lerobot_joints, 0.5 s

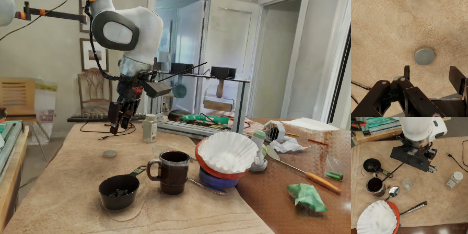R joints -55 11 49 -153 0 148 -142, 362 12 94, -19 19 -96, -69 -72 -1, 60. Camera 209 -652 295, 45 86 -22, 89 -45 7
{"j1.pos": -55.3, "j2.pos": 11.2, "j3.pos": 49.2, "j4.pos": -153.0, "j5.pos": 0.1, "j6.pos": 148.2, "j7.pos": -142.3, "grip.pos": 68}

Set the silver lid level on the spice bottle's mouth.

{"j1.pos": -51.5, "j2.pos": 15.6, "j3.pos": 44.4, "j4.pos": -154.2, "j5.pos": -5.3, "j6.pos": 152.4, "j7.pos": -136.7, "grip.pos": 68}
